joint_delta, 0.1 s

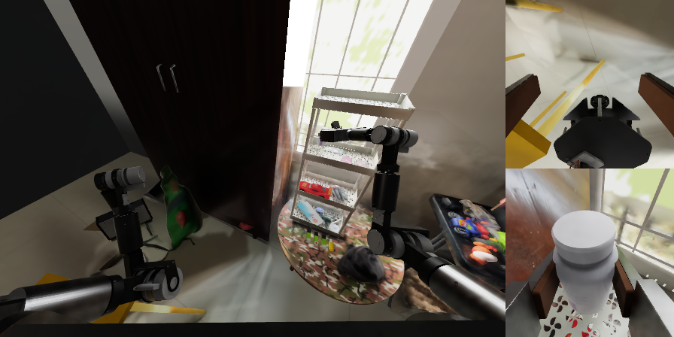R joints 150 -89 -84 -84 11 81 -13, 838 -336 599, 88 17 -44, 19 -98 0, 33. L joints -117 -109 86 -114 33 143 -21, 474 469 335, -10 1 -99, 66 -75 -8, 74. Torso joints 440. Base. Camera 131 0 966, 78 1 -63, 0 -100 -2

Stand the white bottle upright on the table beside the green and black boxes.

R478479480425436542554488 B500500500
